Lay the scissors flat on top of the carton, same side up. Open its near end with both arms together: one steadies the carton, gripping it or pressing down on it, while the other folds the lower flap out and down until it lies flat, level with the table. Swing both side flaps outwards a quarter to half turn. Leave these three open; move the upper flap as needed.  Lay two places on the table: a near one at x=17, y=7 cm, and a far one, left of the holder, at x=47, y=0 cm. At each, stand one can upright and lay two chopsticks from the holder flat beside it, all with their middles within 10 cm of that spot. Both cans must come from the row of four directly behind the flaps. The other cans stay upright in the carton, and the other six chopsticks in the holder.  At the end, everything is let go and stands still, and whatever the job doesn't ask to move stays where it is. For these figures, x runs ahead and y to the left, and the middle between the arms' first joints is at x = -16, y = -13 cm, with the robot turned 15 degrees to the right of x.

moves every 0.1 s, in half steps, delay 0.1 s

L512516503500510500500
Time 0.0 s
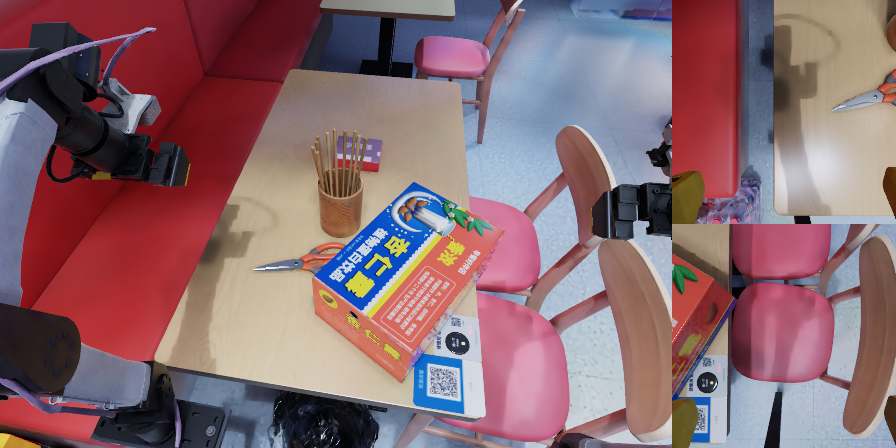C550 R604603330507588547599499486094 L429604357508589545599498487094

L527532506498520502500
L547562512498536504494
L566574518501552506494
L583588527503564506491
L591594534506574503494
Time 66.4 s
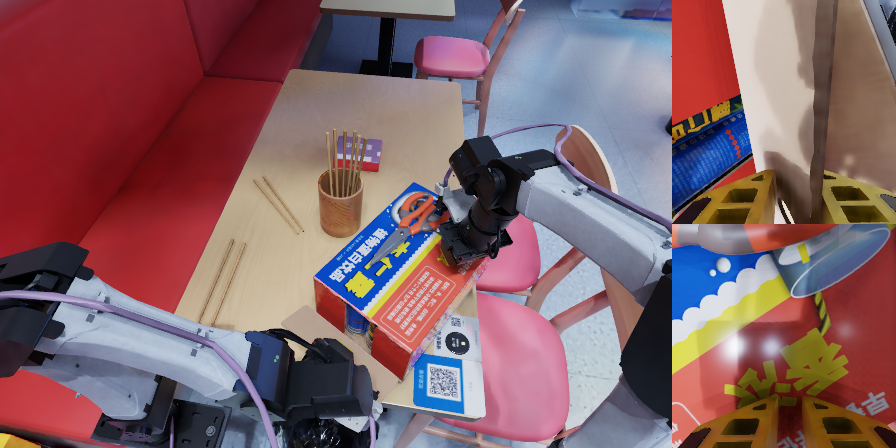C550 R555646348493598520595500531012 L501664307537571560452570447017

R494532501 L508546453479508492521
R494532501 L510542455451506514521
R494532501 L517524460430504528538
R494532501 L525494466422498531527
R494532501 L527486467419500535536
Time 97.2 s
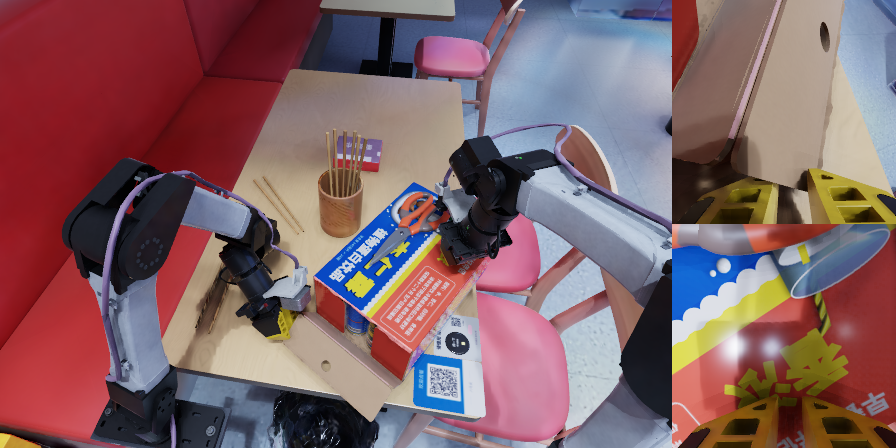C550 R555646349493598520595501531012 L479675324551568447460464416014

R494532501 L503492488494500499495
R494532501 L501490484492500499500
R494532501 L501490484492500499500
R494532501 L499490484492500499500
R494532501 L499490484492500499500
R494532501 L499490484492500499500
R494532501 L499490484492500499500
R494532501 L499490484492500499500
R494532501 L499490484492500499500
R494532501 L499490484492500499500
R494532501 L499490484492500499500
R494532501 L499490484492500499500
R494532501 L499490484492500499500
R494532501 L499496484494500501495
R494532501 L497504486496500502507
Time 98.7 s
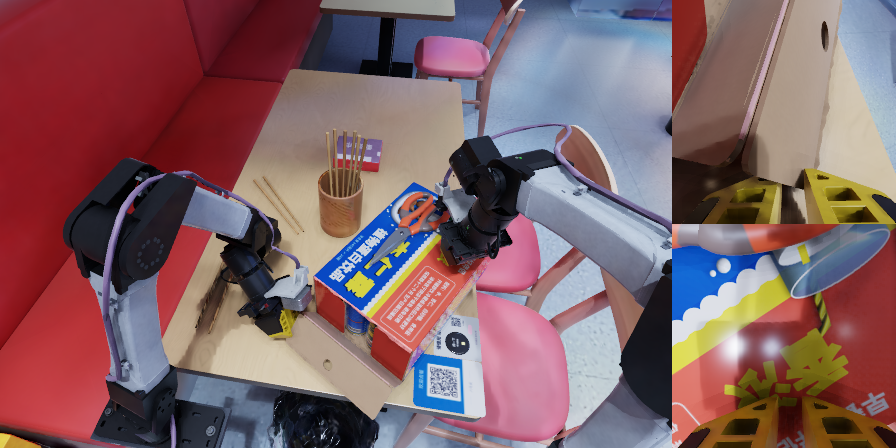C550 R555646349493598520595501531012 L480675325551568448459466415011

R494532501 L492504479489500509500
R494532501 L485504471481500514507
R494532501 L483502467476500518500
R494532501 L481500466470500523500
R494532501 L483496465468500525500
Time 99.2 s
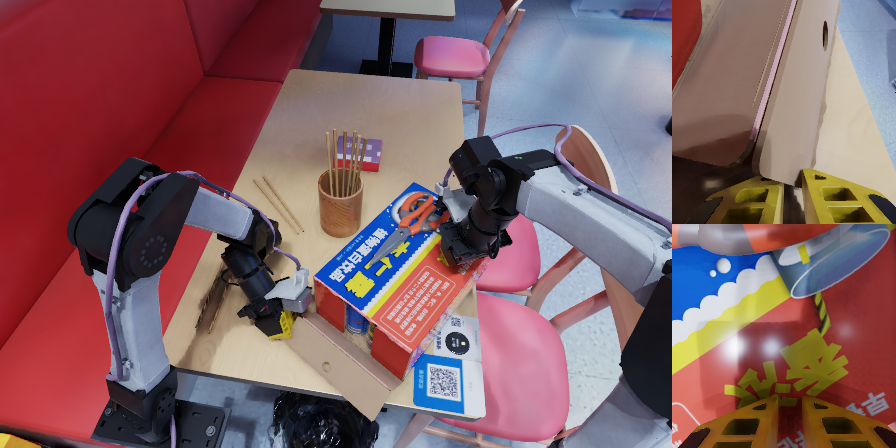C550 R555646349493598520595501531012 L479677324548568444461459417009

R494532501 L483494465466500527500
R494532501 L481494466466500527500
R494532501 L481494464464500529500
R494532501 L481492466466500529500
R494532501 L481492466466502529507
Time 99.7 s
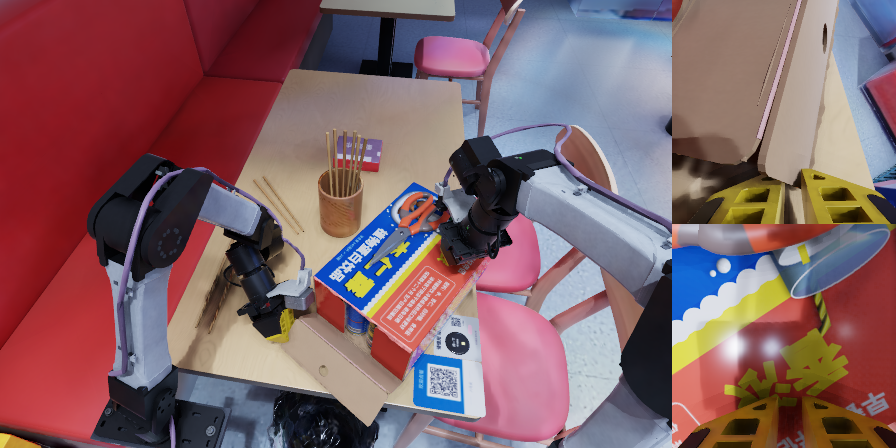C550 R555646349493598520595501531012 L477676322542564436466445423008

R494532501 L485492469474502522500
R494532501 L485494471479502518500
R494532501 L487492471483502516500
R494532501 L488492473485502513500
R494532501 L488492473485502513500
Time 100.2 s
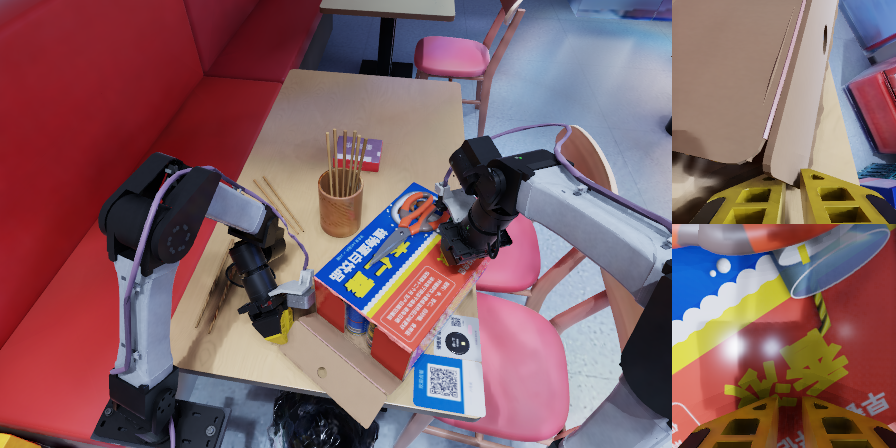C550 R555646349493598520595501531012 L477676321540562433469440426007

R494532501 L488492473485504513500
R494532501 L488492473485504513500
R494532501 L488492473485504513500
R494532501 L488492473485504513514
R494532501 L488492473485504513514
R494532501 L476490484496502504510
R494532501 L464492505513500493500
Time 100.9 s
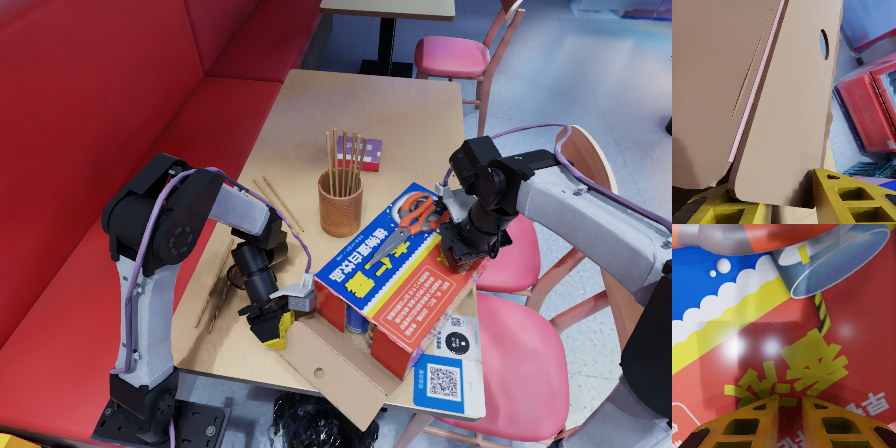C550 R555646349493598520595500531012 L477675318539559429469436430022

R494532501 L455486514522498482500
R494532501 L450478521532500477500
R494532501 L452464528546504472500
R494532501 L444450529554506473500
R494532501 L473452537564496474500
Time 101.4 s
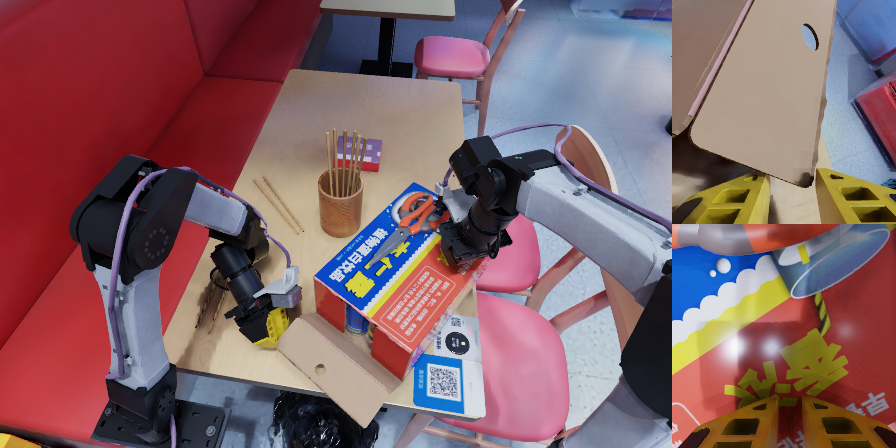C550 R555646349493598520595501531012 L472667319554560442461456419024

R494532501 L496464543568484480500
R494532501 L512482543560468493500
R494532501 L523494554553456503500
R494532501 L530502562543448510494
R494532501 L532502565539444513494
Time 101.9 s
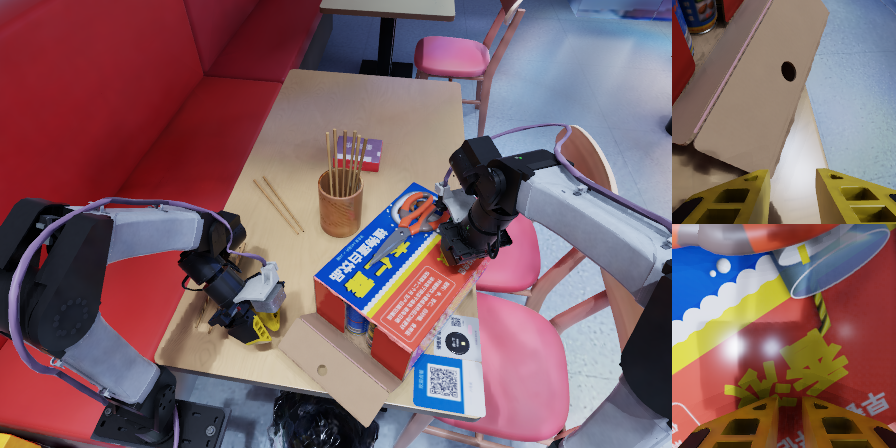C550 R555646349493598520595501531012 L475661317564569466473479406020

R494532501 L530502572537438513495
R494532501 L531500578539434513500
R494532501 L533500579537430511500
R494532501 L537498583537426509500
R494532501 L542496585536420503500
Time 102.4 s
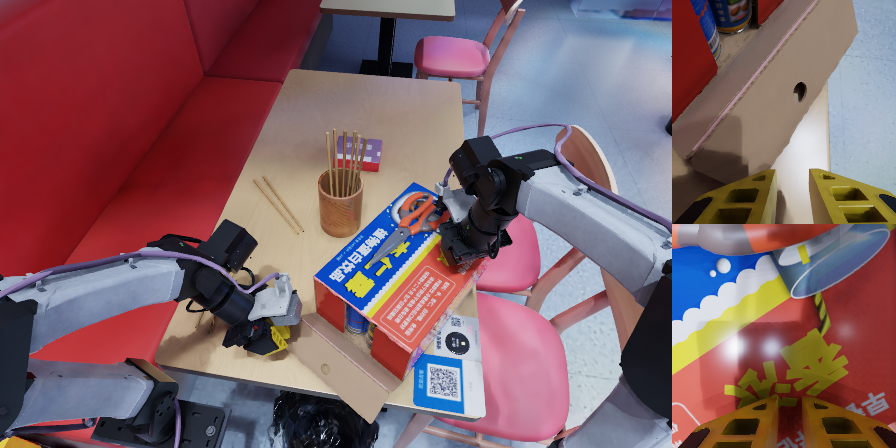C550 R555646349493598520595501531012 L480663314563576485496485401016

R494532501 L546494584534416499500
R494532501 L550490584534412493500
R494532501 L556482585535408487500
R494532501 L556474587534408481500
R494532501 L556464591536410475500
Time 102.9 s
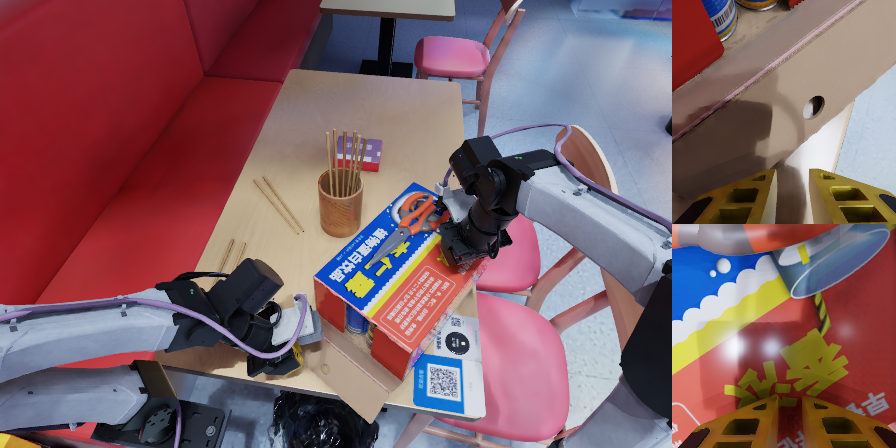C550 R555646349493598520595501531012 L486670311555583507526491404016

R494532501 L546454594534426473500
R494532501 L536450593532442471500
R494532501 L530448588530456471500
R494532501 L527448578528466473500
R494532501 L526450572528470475500
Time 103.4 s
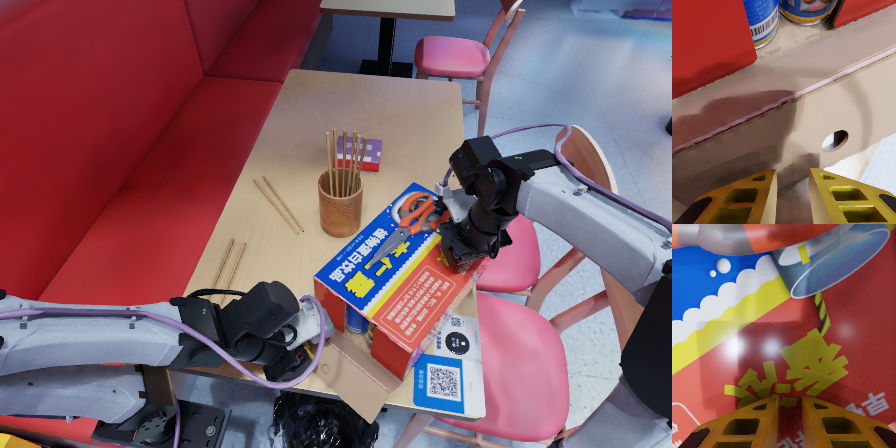C550 R555646349493598520595501531012 L489670313553582521544494410016

R494532501 L526452568526474476500
R494532501 L526454564526478478500
R494532501 L525458552522484480500
R494532501 L523464538519490482500
R494532501 L520468526515494485500
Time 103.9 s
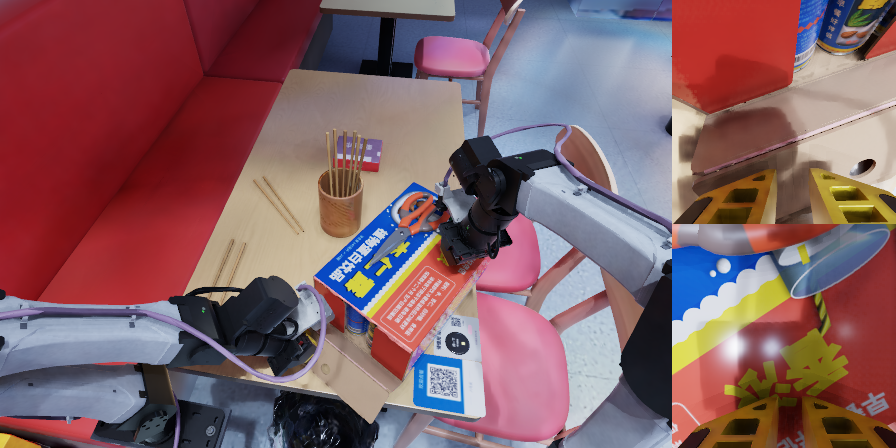C550 R555646349493598520595501531012 L490667320555577532553498415016

R494532501 L518476519511496489500
R494532501 L513482511507498491500
R494532501 L508492505
R494532501 L506496499
R494532501
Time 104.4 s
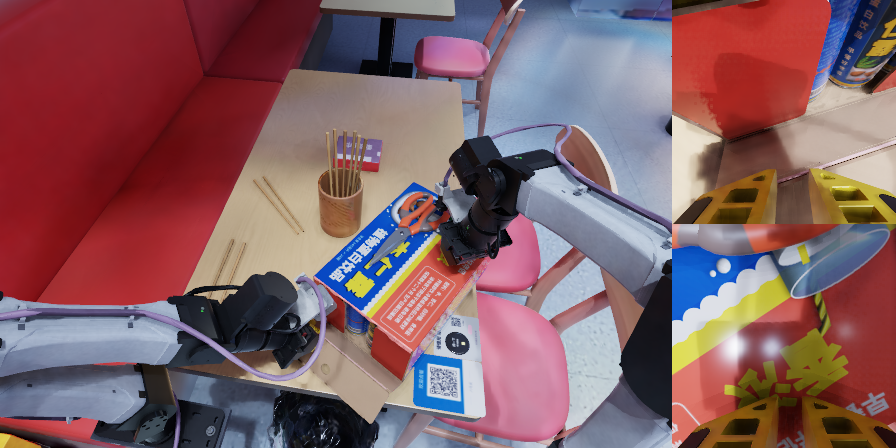C550 R555646349493598520595501531012 L493664323558572538555500416016

R494532501 L500502496
R494532501 L500502496
R494532501 L500502496
R494532501 L500502496
R494532501 L500502496
R494532501 L500502496
R494532501 L498502498
R494532501
R494532501
R494532501 L500502496
R494532501 L500510496
R494532501 L498518496498502502500
R494532501 L497526494
R494532501 L497528494498504502500
R494532501 L500524496
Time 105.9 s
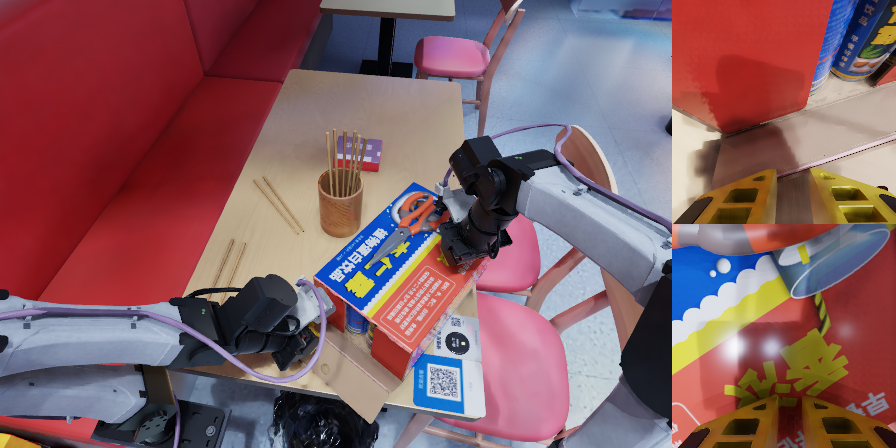C550 R555646349493598520595501531012 L492667322557574537555500416016

R494532501 L499526494
R494532501 L497532490
R494532501 L497534488
R494532501 L500500500500500500500
R494532501 L500500500500500500500
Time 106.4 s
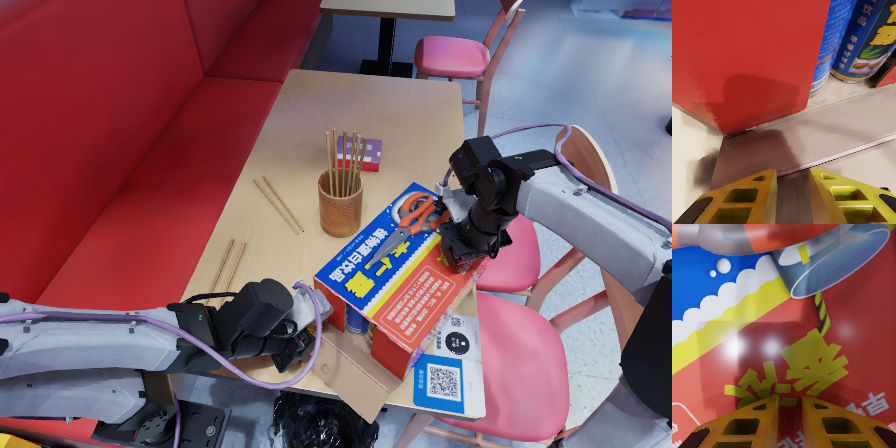C550 R555646349493598520595501531012 L492667322559571539555500416016

R494532501
R494532501 L500508498
R494532501 L505490488497500506512
R494532501 L510470479495500508512
R494532501 L525472460497488512523
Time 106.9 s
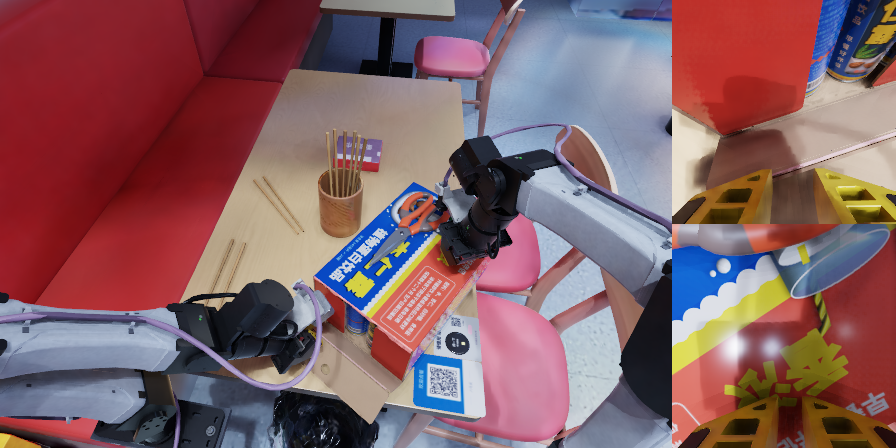C550 R555646349493598520595501531012 L493665319558573536553500415032

R494532501 L536478453503474514516
R494532501 L539500444506460520524
R494532501 L534514453510446523516
R494532501 L533510461514438521524
R494532501 L533504463518434519517
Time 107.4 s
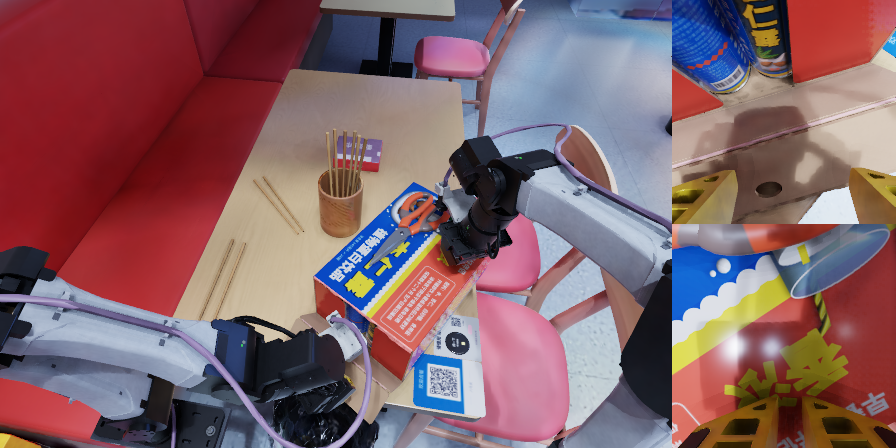C550 R555646349493598520595501531012 L504666303545579542561508421066

R494532501 L529504467520436516524
R494532501 L521508468520440516515
R494532501 L505522488519452514509
R494532501 L492530503517464513500
R494532501 L485536517515476511500
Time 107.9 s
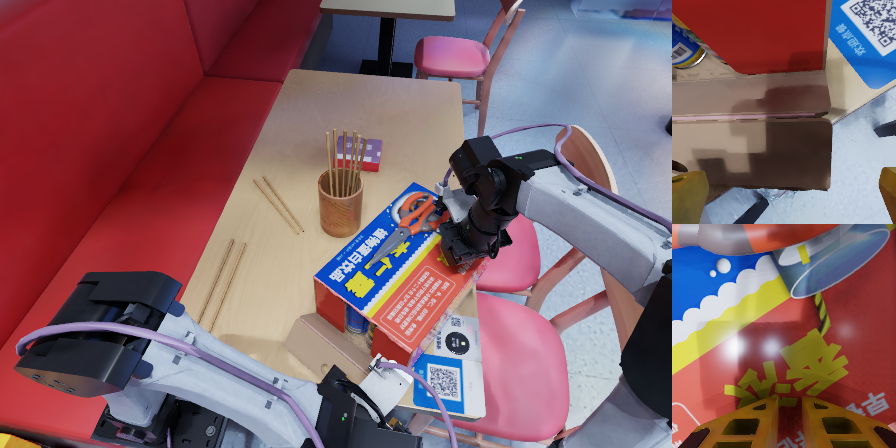C550 R555646349493598520595500531012 L515670293525580555579516441091

R494532501 L490536521513486507500
R494532501 L496522518510492503500
R494532501 L499508516510496501500
R494532501 L497502516510496503500
R494532501 L493502517510496505500
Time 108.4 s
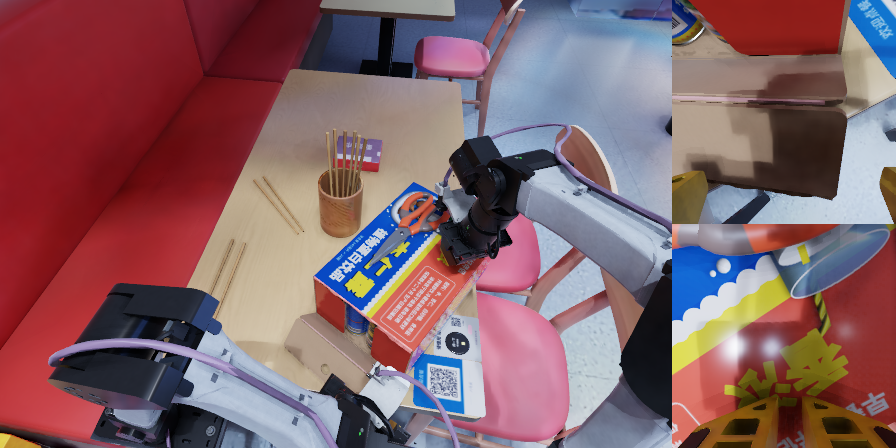C550 R555646349493598520595500531012 L514674293521579557581518445091

R494532501 L493502517510496505500
R494532501 L493502517510496505500
R494532501 L495500514508498503500
R494532501 L497498510506498501500
R494532501 L499496508
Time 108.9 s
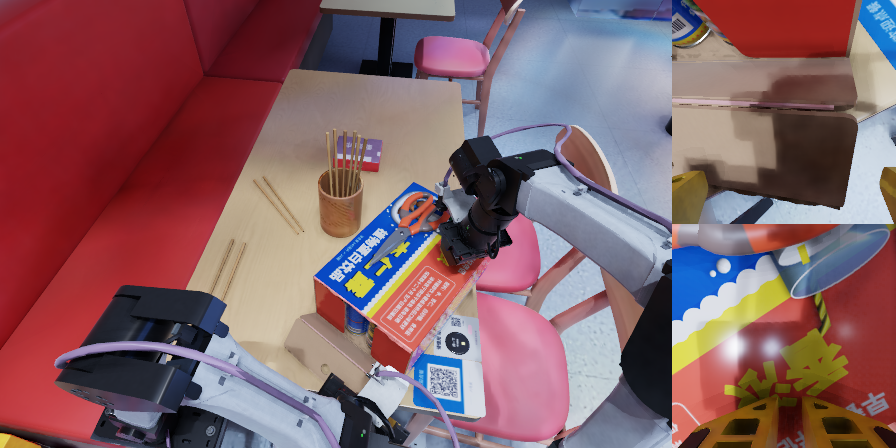C550 R555646349493598520595500531012 L513674295520577560582521447091

R494532501 L498498504
R494532501
R494532501
R494532501
R494532501
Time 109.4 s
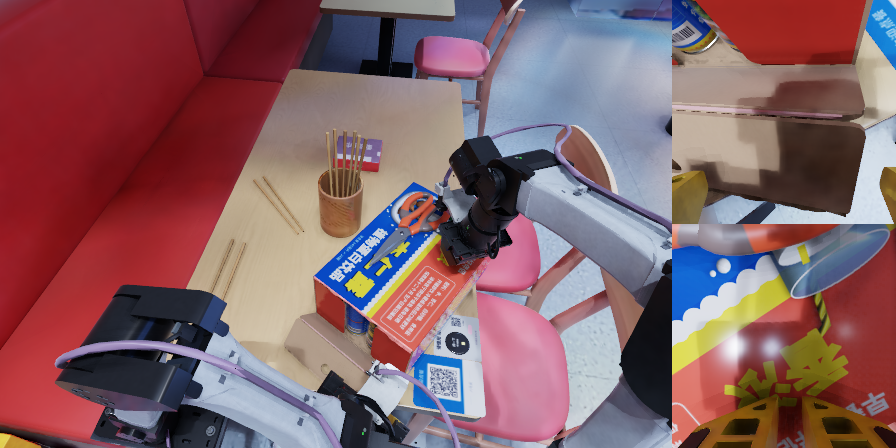C550 R555646349493598520595500531012 L513674296519577561582521447091

R494532501 L494498505
R494532501 L491496511
R494532501 L485494517
R494532501 L482492520502502500500
R494532501 L478490518
R494532501 L479488518
R494532501 L478488520
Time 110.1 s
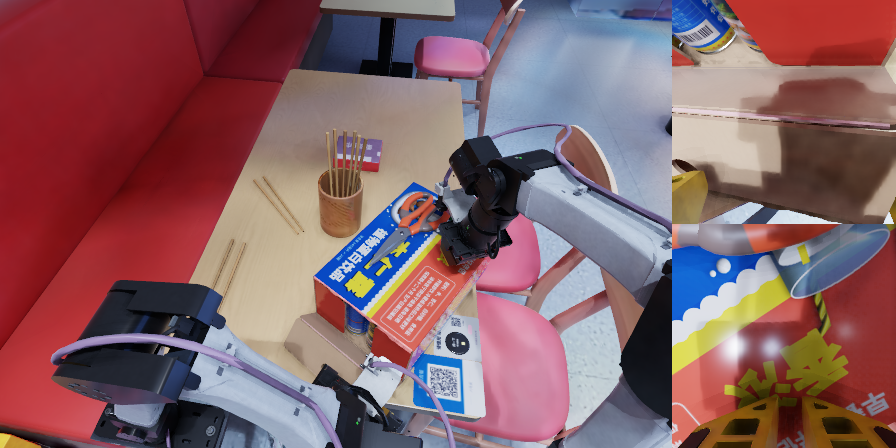C550 R555646349493598520595500531012 L511674299520576561583521448091

R494532501 L470490525
R494532501 L468494521
R494532501 L466500519503502510500
R494532501 L459502512503500512500
R494532501 L452504506503500514500
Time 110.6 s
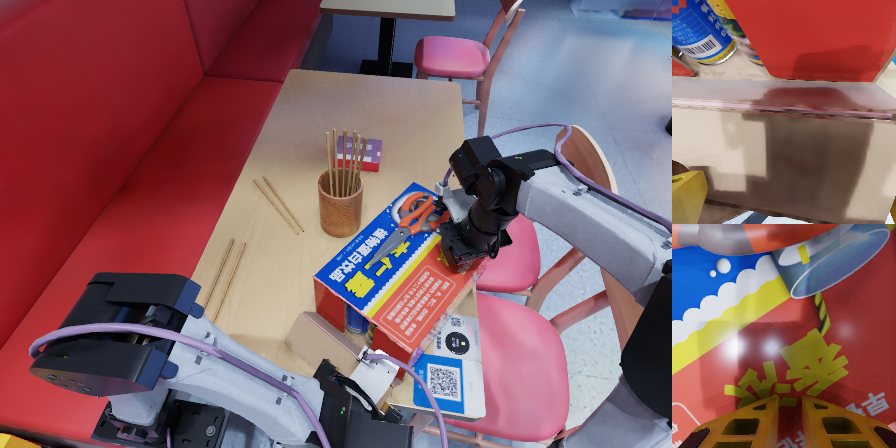C550 R555646349493598520595500531012 L512673299524576560583516447091

R494532501 L448506499503500514500
R494532501 L441508493503500514500
R494532501 L439512489505500514500
R494532501 L439510489505498514500
R494532501 L439512491505498514500
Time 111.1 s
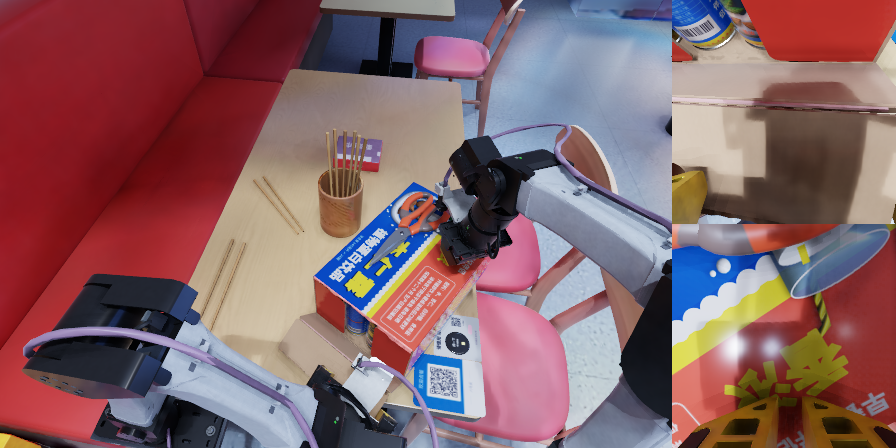C550 R555646349493598520595500531012 L509674296524577560582516446092

R494532501 L441514491505498512500
R494532501 L441516491505498512500
R494532501 L439516489505496512500
R494532501 L437516492505496512500
R494532501 L435518492505496514500
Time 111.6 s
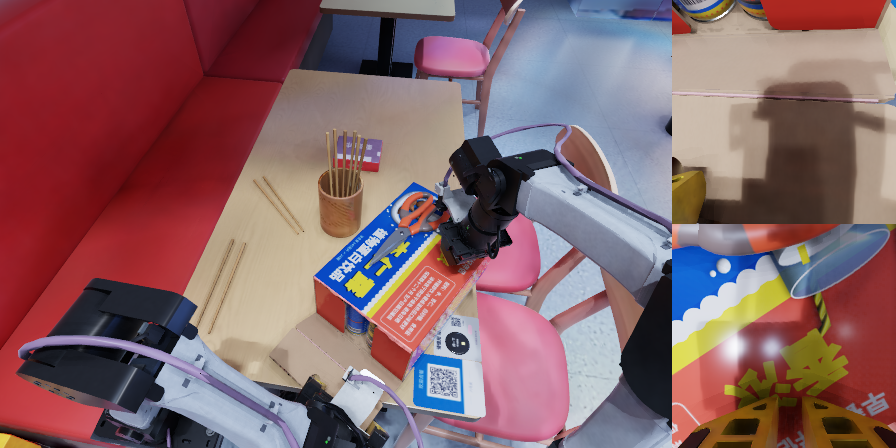C550 R555646349493598520595501531012 L506676292525576560583515446092

R494532501 L440516497505496516500
R494532501 L444514505506498518500
R494532501 L462512499506498518500
R494532501 L477510492506498518500
R494532501 L490506483504500518500
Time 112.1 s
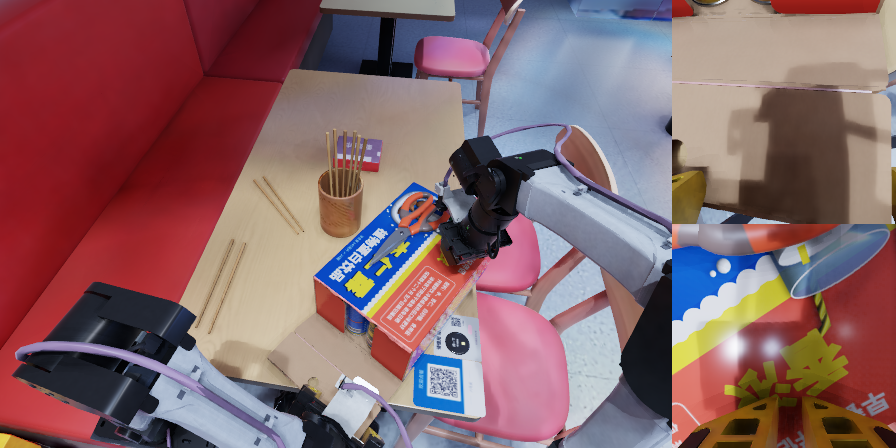C550 R555646349493598520595501531012 L504677290524576561584516448092

R494532501 L506498477503500514500
R494532501 L513478489501500508500
R494532501 L512462501
R494532501 L501458512
R494532501 L500456518
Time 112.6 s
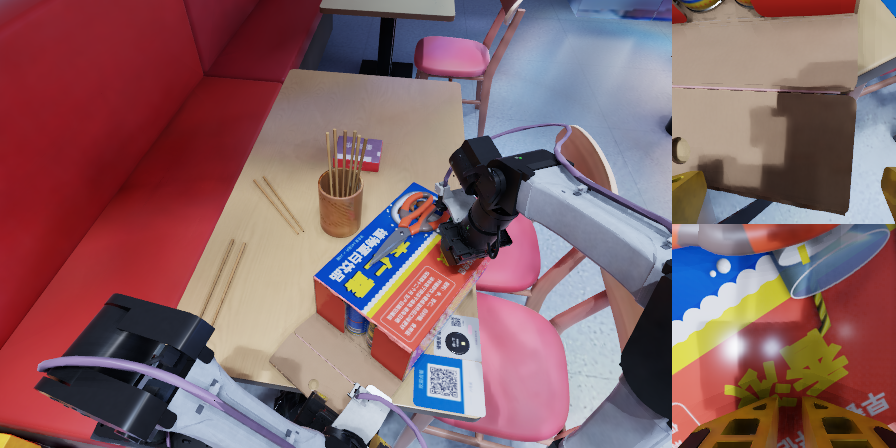C550 R555646349493598520595501531012 L507674288520576562583521448092

R494532501 L497464512
R494532501 L498474504
R494532501 L496484498
R494532501 L498488498
R494532501 L498488498
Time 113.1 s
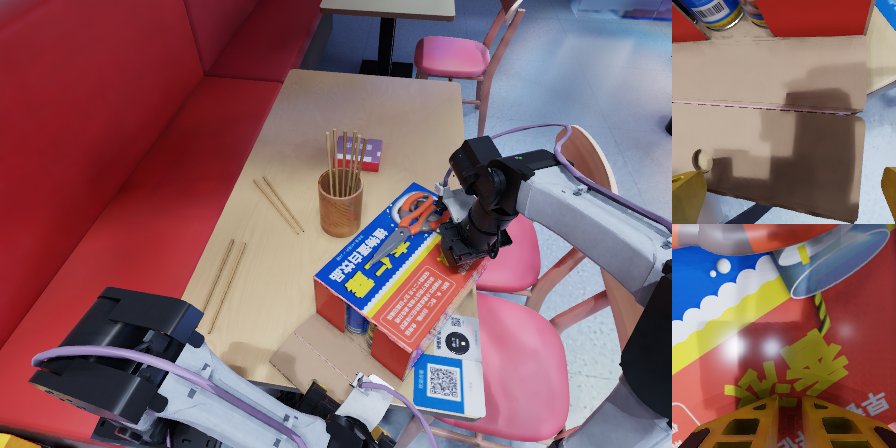C550 R555646349493598520595501531012 L507671290518576563583523449092

R494532501 L500488496
R494532501 L500490496
R494532501 L500494498
R494532501
R494532501
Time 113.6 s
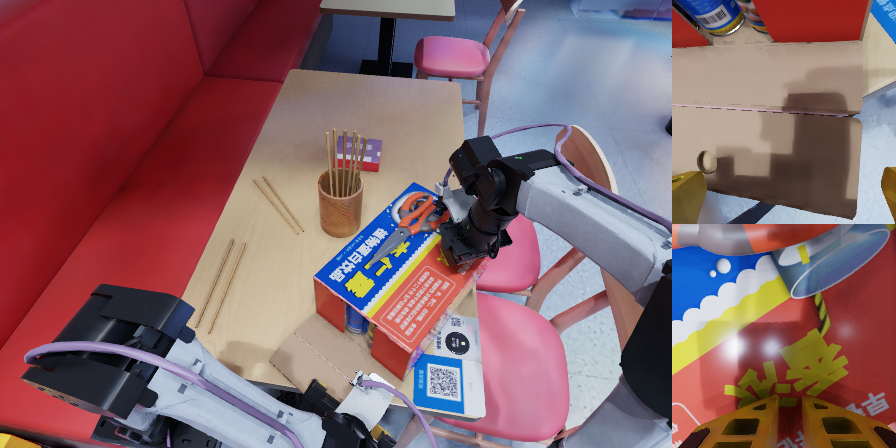C550 R555646349493598520595501531012 L507669290519576562582522448092

R494532501
R494532501
R494532501
R494532501 L497502512495512494488
R494532501 L494504527493524489488
R494532501 L494506541492536483480
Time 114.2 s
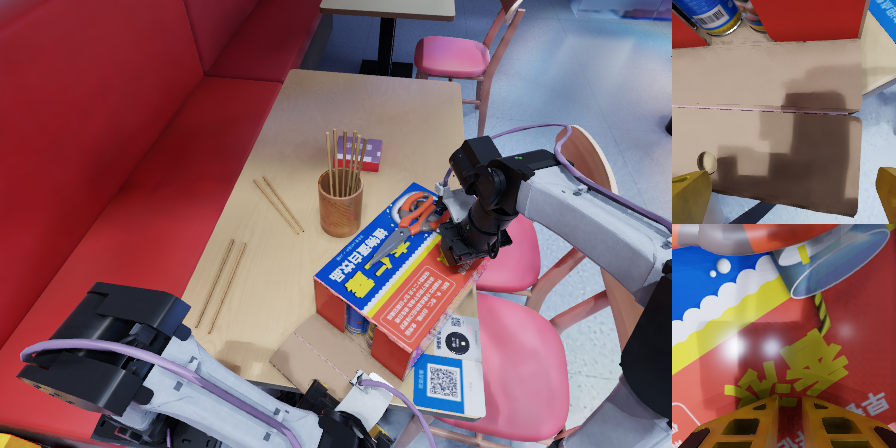C550 R555646349493598520595501531012 L505669292522577560580521444081

R494532501 L508506543492544479486
R494532501 L521508538490550475479
R494532501 L531504535490556473486
R494532501 L537504531491556471479
R494532501 L540502527491558471486
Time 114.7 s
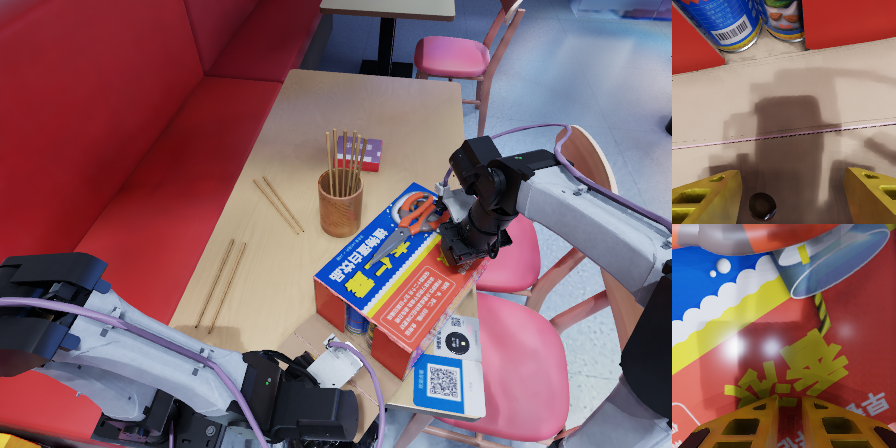C550 R555646349493598520595501531012 L499672304541578548567510427047

R494532501 L543508510494548474492
R494532501 L544512500496538476500
R494532501 L543518488498528480500
R494532501 L535526491501518484500
R494532501 L528528496501510486500
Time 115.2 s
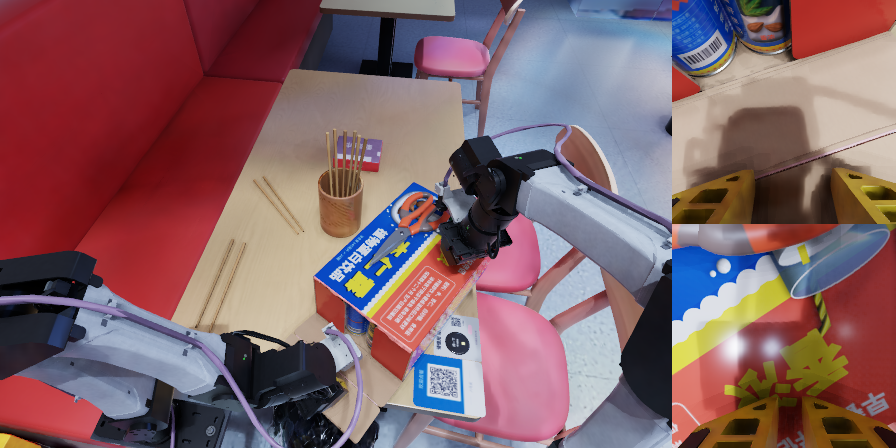C550 R555646349493598520595501531012 L501677306553577536552503415040

R494532501 L524526498501506486500
R494532501 L522514500499502486500
R494532501 L512514499499502492500
R494532501 L502514498
R494532501 L498514498
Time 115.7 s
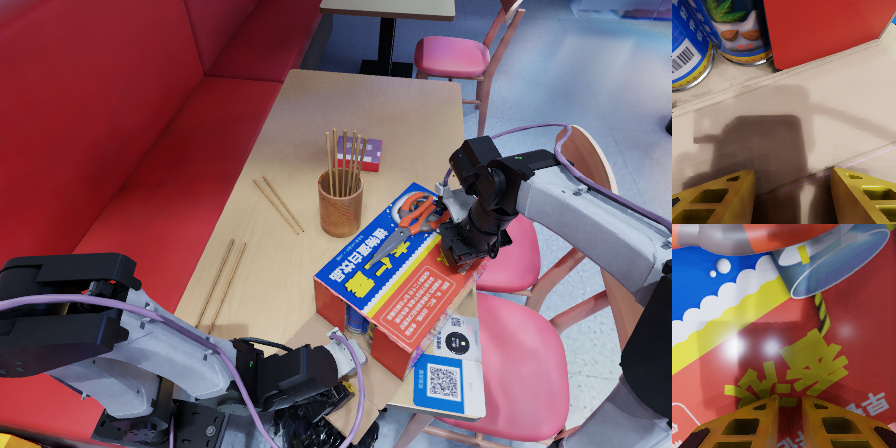C550 R555646349493598520595501531012 L505679306559573535551501414040

R494532501 L500488498
R494532501 L502462500500502496500
R494532501 L516430503501502494500
R494532501 L539402507505500490500
R494532501 L555404511505500490500
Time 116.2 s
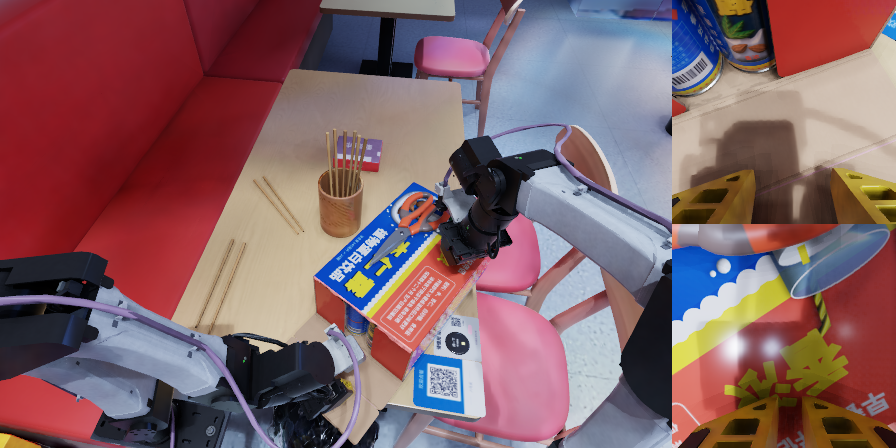C550 R555646349493598520595501531012 L506671307561571535550500414040

R494532501 L553420513505500493500
R494532501 L540456521
R494532501 L533476527
R494532501 L531492531
R494532501 L533496529
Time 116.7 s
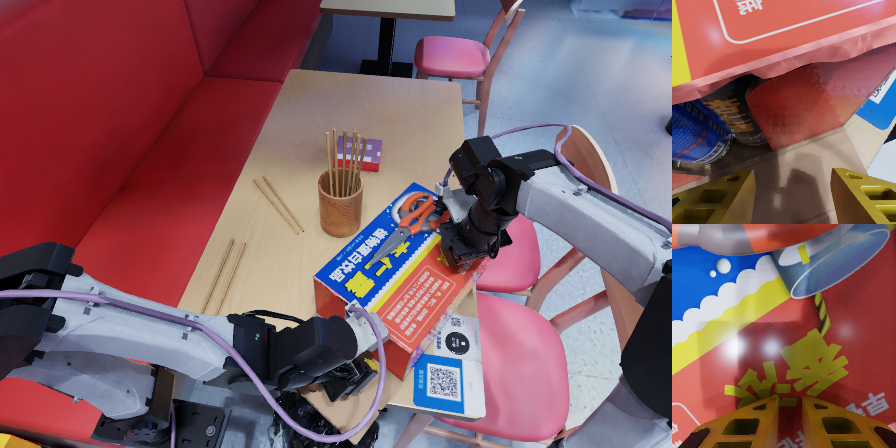C550 R555646349493598520595501531012 L514661311562569538551501414040

R494532501 L530490517
R494532501 L527486510499504494500
R494532501 L522484502499504492500
R494532501 L520486502501502492500
R494532501 L520484502501502492500
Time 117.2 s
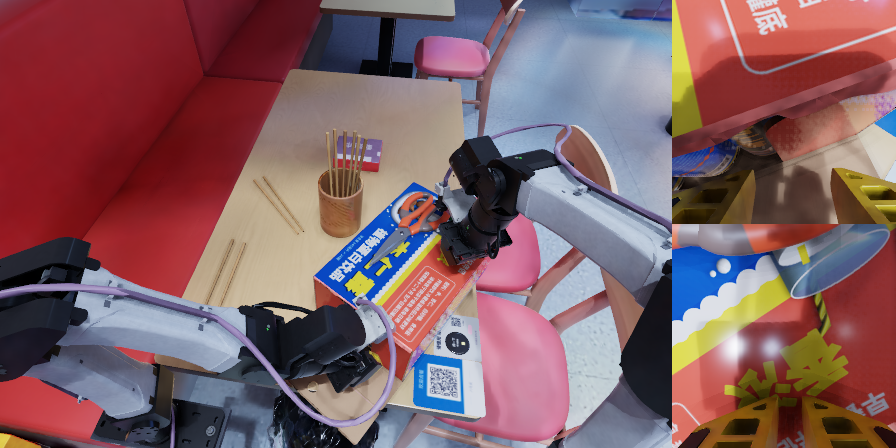C550 R555646349493598520595501531012 L515662313561571537551502414040

R494532501 L520484502501500492500
R494532501 L520484502501500492500
R494532501 L516486501501500492500
R494532501 L510492501
R494532501 L506496499
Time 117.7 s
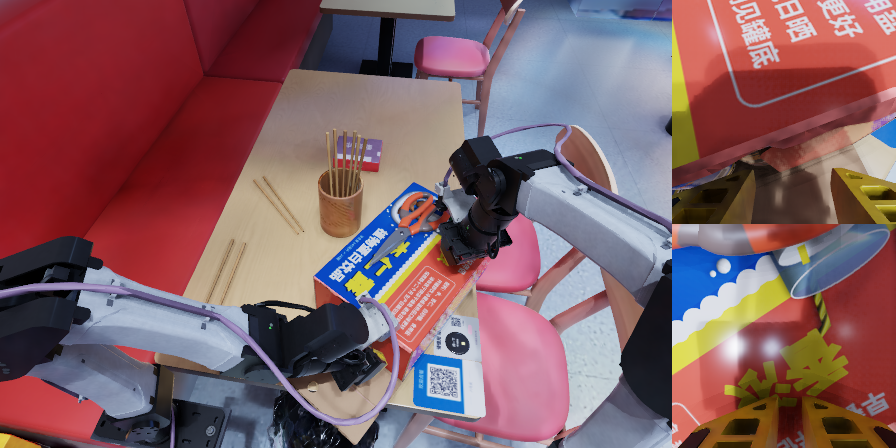C550 R555646349493598520595501531012 L517660313563569537550501414040

R494532501
R494532501
R494532501
R494532501
R494532501 L506500497
R494532501 L514500497498502502500
R494532501 L519498490
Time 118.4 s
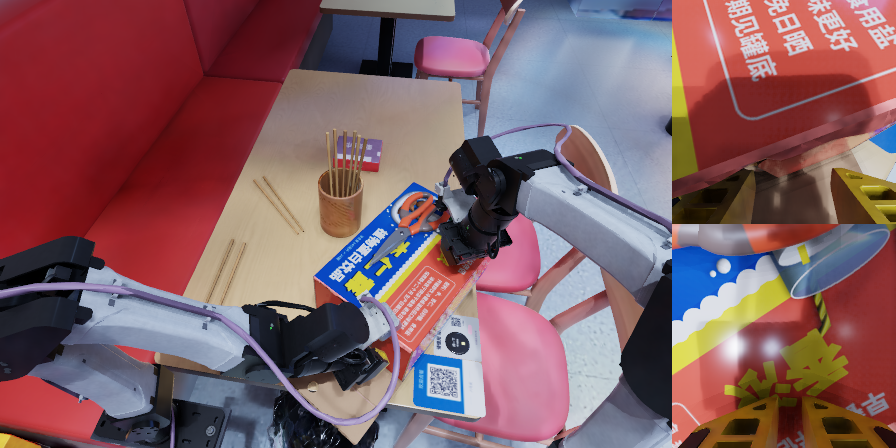C550 R555646349493598520595501531012 L519660313563568537550500414040

R494532501 L519498482
R494532501 L503500470
R494532501 L489500465
R494532501 L485498447
R494532501 L484498433496506498500
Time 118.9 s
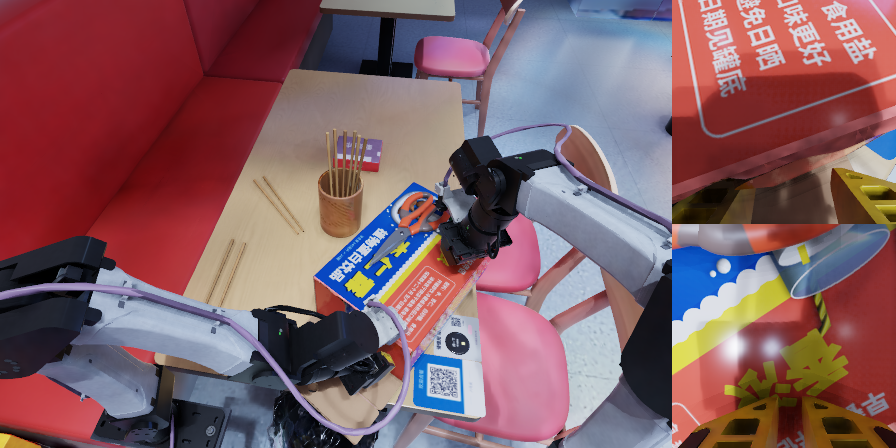C550 R555646349493598520595501531012 L519660310560568541553504416040

R494532501 L493498420494508497500
R494532501 L504496413493508495500
R494532501 L520496410491508493500
R494532501 L534492411489508491500
R494532501 L537494439493500495500
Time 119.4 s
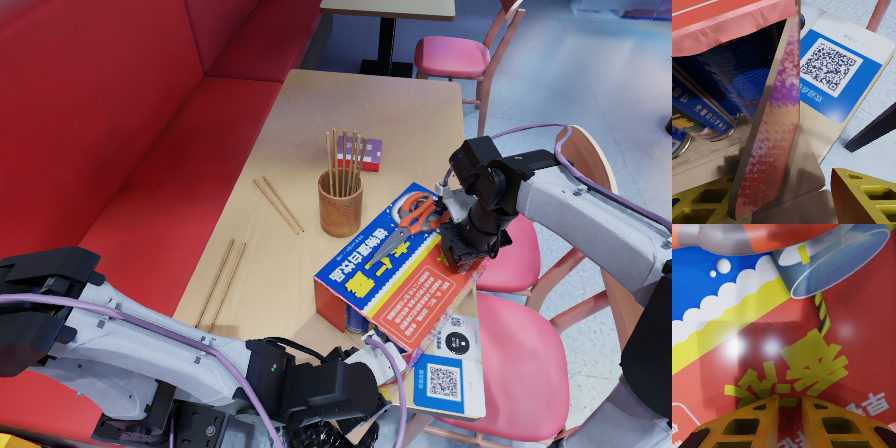C550 R555646349493598520595501531012 L521660293564568534546501411040

R494532501 L535496461498492498500
R494532501 L530500475500490500500
R494532501 L526502482502490502500
R494532501 L523504490502492504500
R494532501 L522506494505492506500
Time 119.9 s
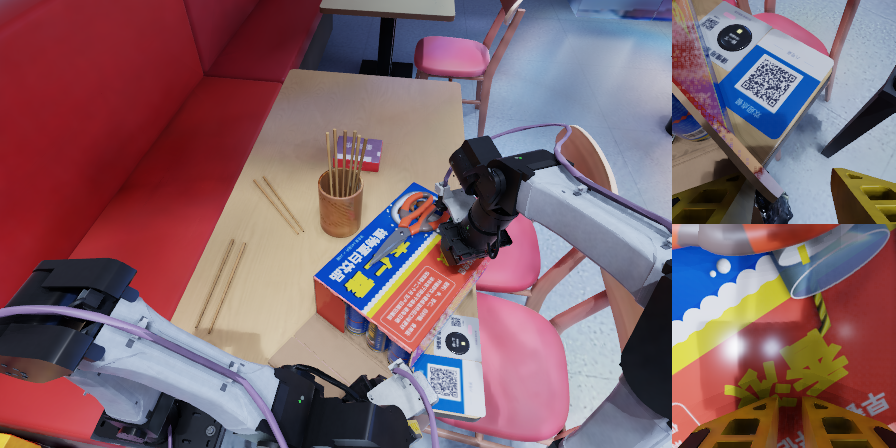C550 R555646349493598520595501531012 L529659286566567534547498412040

R494532501 L504506482505494506500
R494532501 L487508467505494506500
R494532501 L465508469503492506500
R494532501 L454508482505488506500
R494532501 L436506528505478506500
